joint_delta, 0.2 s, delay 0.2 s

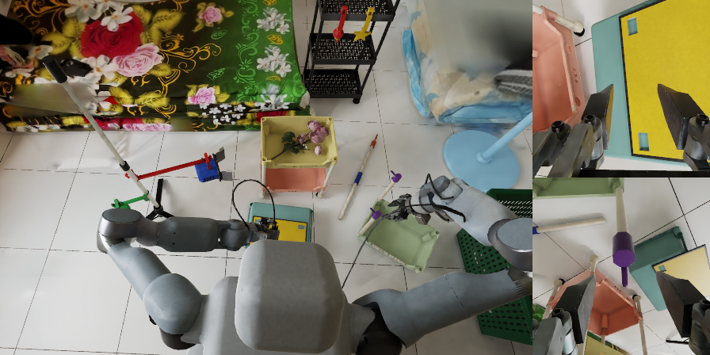R joints -95 -41 19 96 -106 2 38, 426 -408 393, 18 30 -94, -87 49 -1, 52. L joints 1 -43 78 -113 -14 33 5, 389 -1 236, 39 -48 -78, -85 14 -51, 37. Camera -48 40 1535, 45 1 -89, 6 -100 2

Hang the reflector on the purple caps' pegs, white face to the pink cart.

R500500500500500500500501 L559551593454649484291499
